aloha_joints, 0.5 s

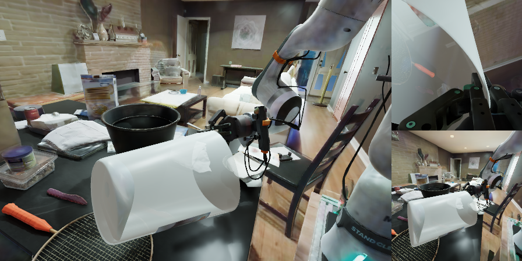R joints -20 2 -8 -155 91 92 -45, 442 69 278, 49 87 -2, 34 -17 93, 7. Camera 159 505 522, 52 -74 -41, -80 -59 6
[-0.347, 0.039, -0.138, -2.714, 1.594, 1.603, -0.787, 0.07]

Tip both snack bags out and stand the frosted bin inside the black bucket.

[-0.366, 0.342, -0.141, -2.539, 1.594, 1.480, -0.730, 0.00]
